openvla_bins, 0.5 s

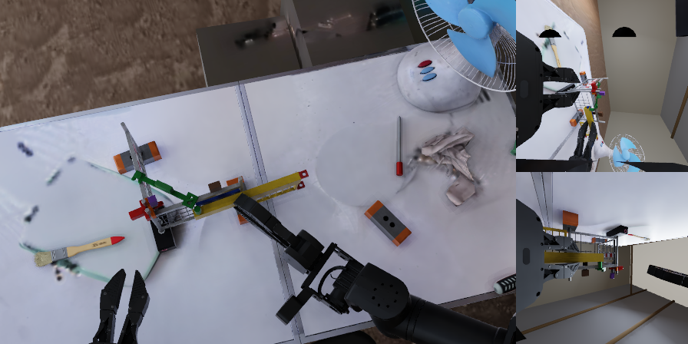R -30 62 1039, -77 -60 19, 1 -31 -95, 26. L -227 189 952, 7 -83 55, 100 9 -1, 21. Camera 1112, 0 -34 -94

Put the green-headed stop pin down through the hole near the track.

127 128 128 129 127 129 98 128 128 128 128 128 128 50
